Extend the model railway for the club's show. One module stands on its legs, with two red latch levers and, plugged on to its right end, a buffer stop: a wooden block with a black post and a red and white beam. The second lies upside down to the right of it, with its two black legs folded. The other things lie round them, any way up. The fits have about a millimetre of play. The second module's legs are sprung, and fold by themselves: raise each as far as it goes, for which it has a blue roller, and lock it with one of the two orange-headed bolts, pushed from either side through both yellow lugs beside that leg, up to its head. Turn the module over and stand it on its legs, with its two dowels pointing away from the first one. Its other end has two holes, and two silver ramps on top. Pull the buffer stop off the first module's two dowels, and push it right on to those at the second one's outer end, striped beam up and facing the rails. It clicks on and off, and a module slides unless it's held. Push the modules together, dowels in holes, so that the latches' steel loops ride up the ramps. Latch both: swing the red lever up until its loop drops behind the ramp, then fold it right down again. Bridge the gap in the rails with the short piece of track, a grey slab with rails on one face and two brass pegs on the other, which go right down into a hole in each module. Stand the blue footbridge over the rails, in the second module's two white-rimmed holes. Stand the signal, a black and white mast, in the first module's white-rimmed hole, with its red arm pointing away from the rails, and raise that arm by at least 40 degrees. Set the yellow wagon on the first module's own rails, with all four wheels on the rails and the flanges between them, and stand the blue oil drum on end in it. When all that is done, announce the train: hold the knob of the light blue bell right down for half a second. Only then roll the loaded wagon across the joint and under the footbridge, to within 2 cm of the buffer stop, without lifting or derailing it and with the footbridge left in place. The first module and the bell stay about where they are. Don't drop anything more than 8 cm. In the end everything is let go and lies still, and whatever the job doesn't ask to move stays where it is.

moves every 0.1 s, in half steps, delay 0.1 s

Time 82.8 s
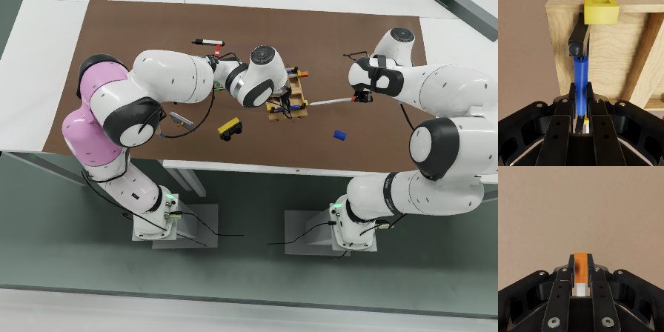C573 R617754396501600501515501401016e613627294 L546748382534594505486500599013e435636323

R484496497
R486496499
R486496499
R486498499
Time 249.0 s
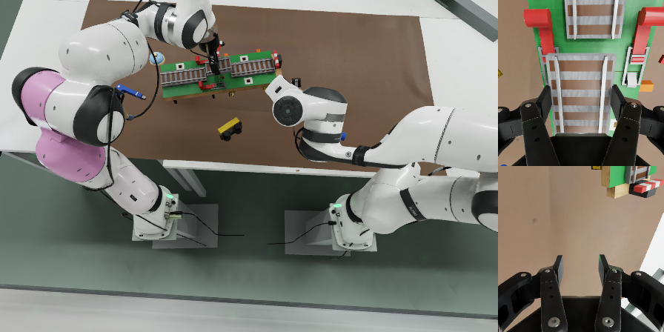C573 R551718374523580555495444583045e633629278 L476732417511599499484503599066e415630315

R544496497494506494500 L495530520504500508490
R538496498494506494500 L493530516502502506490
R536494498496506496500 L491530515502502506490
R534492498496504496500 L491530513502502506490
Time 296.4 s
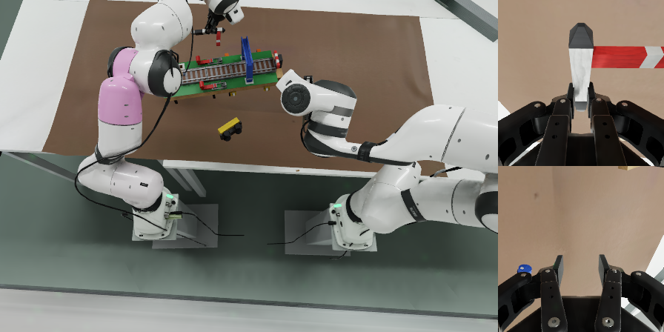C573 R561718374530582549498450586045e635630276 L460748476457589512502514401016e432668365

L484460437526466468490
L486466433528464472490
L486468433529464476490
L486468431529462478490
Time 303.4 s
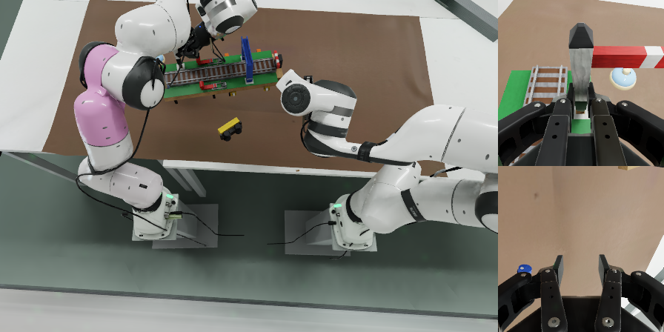C573 R561718374530582549498450586045e635630276 L437726428419557487483499598016e430646345

hold
hold
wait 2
L500502504
L500502504
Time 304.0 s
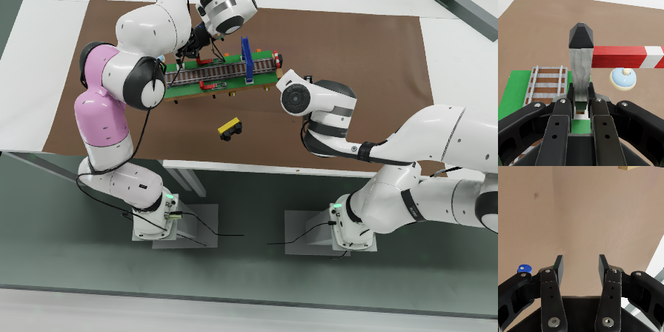C573 R561718374530582549498450586045e635630276 L437726428419557487483498598016e430646345

hold
hold
hold
hold
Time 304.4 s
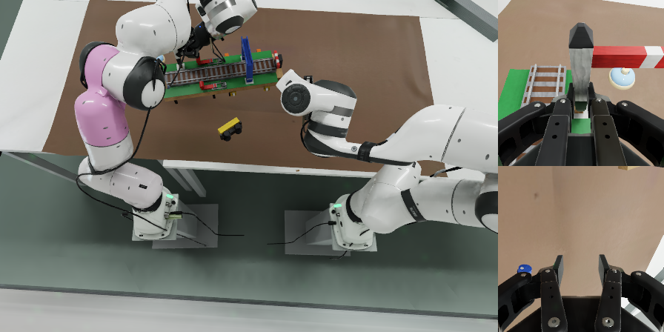C573 R561718374530582548498450586045e635630276 L437727428419558487483498598016e430646345

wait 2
L500500498
hold
L500502498498498502490
L498504498
L498506498
L498510498
L500516498
L500520498
L500526498
L500524498
L500524500
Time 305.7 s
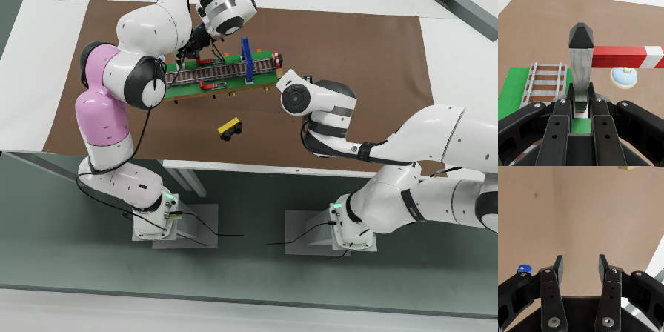C573 R561718374530582548498450586045e635630276 L437728428419557486482499598016e431647346

L500526500
L500524500
L500528502
L500528500
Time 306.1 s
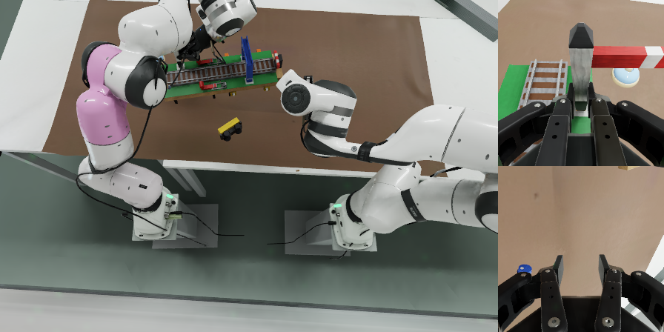C573 R561718374530582548498450586045e635630276 L437730428419557486482499598016e431647347

L498526500
L498520500
L498516500
L498516500
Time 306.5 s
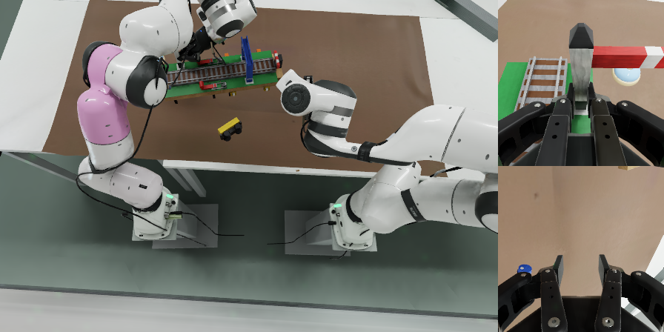C573 R561718374530582548498450586045e635630276 L437732428419557486482499598016e431648347

L498516500
L498516500
L498516500
L498516500
L498516500
L500508500
L500500500
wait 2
L500500500500500500534
L500500500500500500534
L500500500500500500534
L500500500500500500524
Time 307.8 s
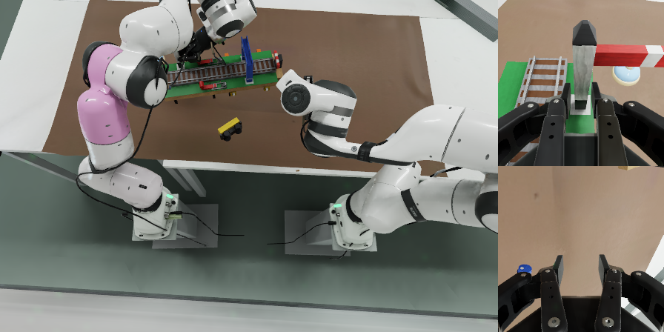C573 R561718374530582548498450586045e635630276 L437732428419557486482499598032e431648347

L500500500500500500511
hold
hold
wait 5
L488502499498500504527
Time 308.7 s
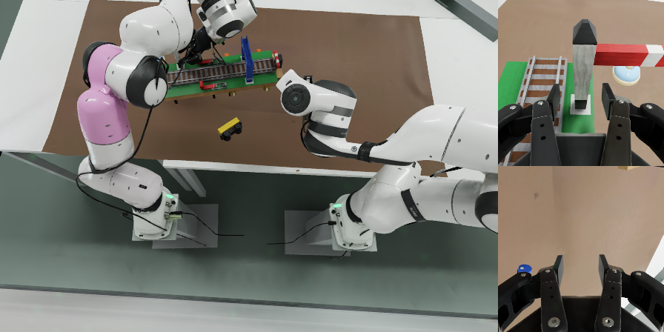C573 R561718374530582548498450586045e635630276 L437732428419557486482499598050e431648347

L478506499498502506527
L468508500496502508537
L460508500497504512524
L466492504497504514512
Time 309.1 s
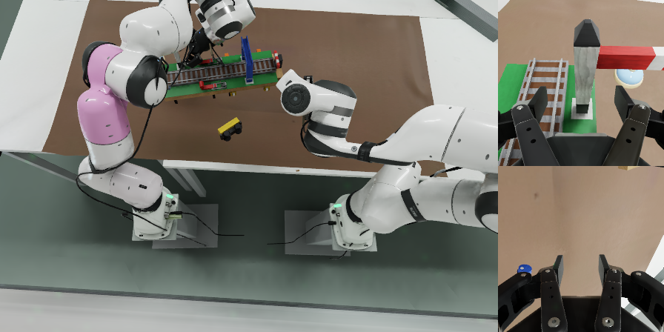C573 R561718374530582548498450586045e635630276 L435733427418556484481500598081e431648347

L474476505497506516500
L484462505497506518500
L488452503495504520500
L490450503495504520500
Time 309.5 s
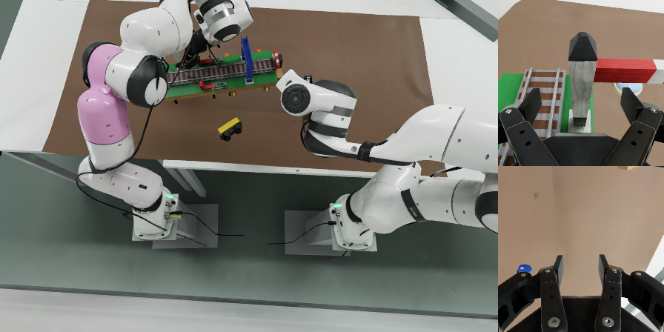C573 R561718374530582548498450586045e635630276 L432732427415551485482499598087e431648347

L492450504495502520500
L492450506493502520500
L492452506493502520500
L494452504493502520500
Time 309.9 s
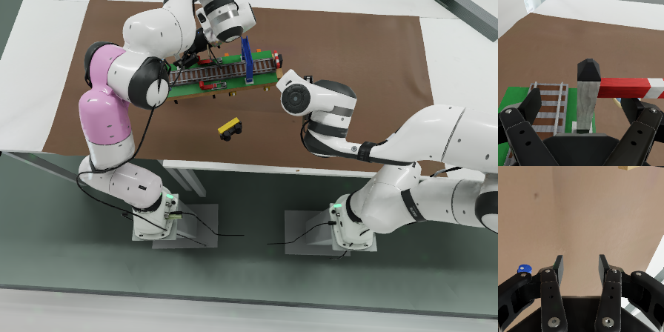C573 R561718374530582548498450586045e635630276 L431727426411544485482498598087e432648347

L496452500493502520500
L498448494493500520500
L498446492493500518500
L499446490493500514500
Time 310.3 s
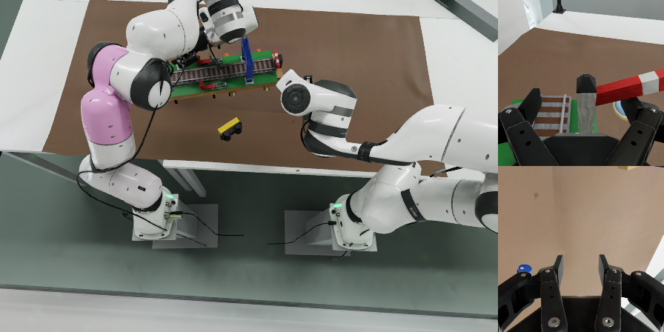C573 R561718374530582548498450586045e635630276 L430722424408536485483498598087e434648347

L499446490493502510500
L498454494494502506500
L496460498496502504500
L494466500496502504500
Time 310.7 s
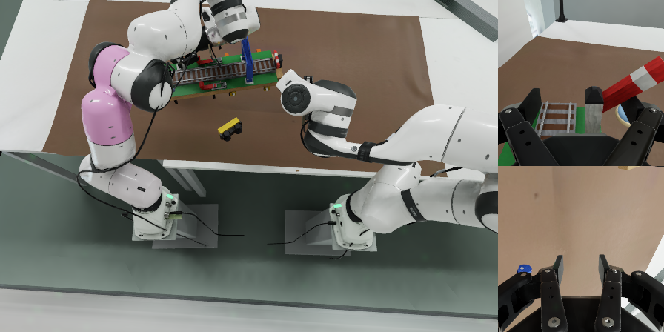C573 R561718374530582548498450586045e635630276 L431719423407533484483498598087e434648346

L494470500496502504500
L494472500496502504500
L494474500496502504500
L496478502
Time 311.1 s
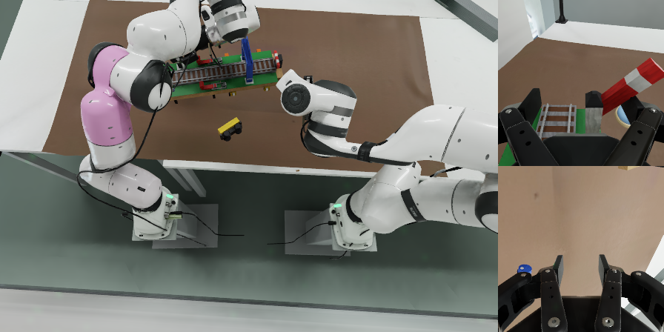C573 R561718374530582548498450586045e635630276 L430717422407533484483499598087e434648345

L498484502
L500490500
L502498500
hold
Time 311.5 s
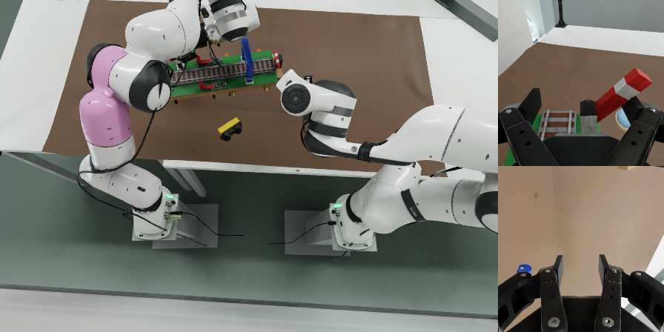C573 R561718374530582548498450586045e635630276 L430714422406532485483499599087e434647345

hold
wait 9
R508512498496504496500 L516498505
R518522493492508492500 L535494510
R533540486481516489504 L551490513
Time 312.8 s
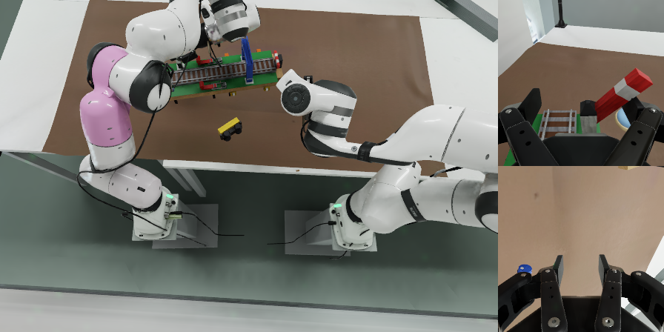C573 R561718374530582548499450587045e635630277 L430714422406531485484499599087e435648345

R543556484475522483500 L563488516
R549568483469526478509 L567488520
R551576487465530476505 L569488520
R551578489462530474507 L555494513495502488500
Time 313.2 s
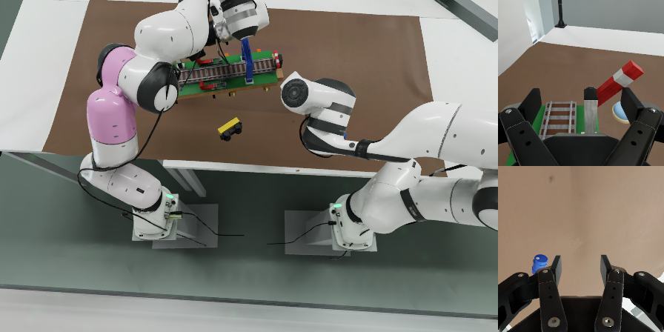C573 R568725370538586535506460591051e633629279 L439712424406531485484499599087e438651347

R552576495462532472500 L540500502495506476500
R552572497462532472500 L529502490492510464495
R550572495460532472500 L527506480491512452495
R550572495460530472506 L524504473491514444492
